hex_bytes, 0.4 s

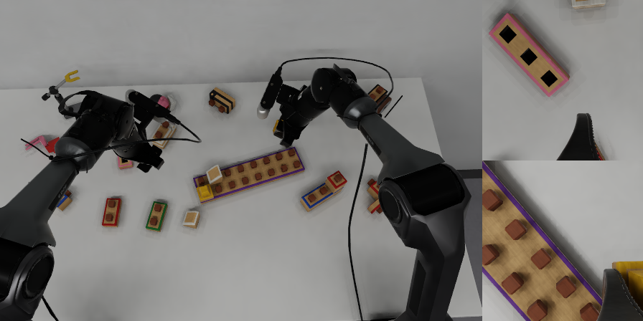R 96 767 449, -31 94 15, 35 -4 94, 31. L -210 727 358, -4 98 17, 84 12 -53, 59. Camera 853, 0 90 43, 100 -1 0

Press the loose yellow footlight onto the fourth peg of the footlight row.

84B6D281C8EB8555EACEE9D97069F07368E66E06A3
